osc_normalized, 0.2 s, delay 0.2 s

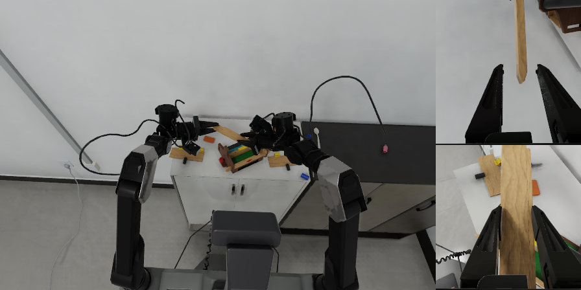R 439 -22 203, 39 82 -43, 90 -43 0, 30. L 480 79 212, 25 -96 -13, 8 16 -98, 32. Camera -84 50 927, 56 2 -83, 3 -100 0

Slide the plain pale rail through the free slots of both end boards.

[0.003, -0.008, 0.010, 0.002, -0.005, -0.003, 1.00, 0.002, 0.001, -0.001, -0.001, 0.002, 0.002, 1.00]
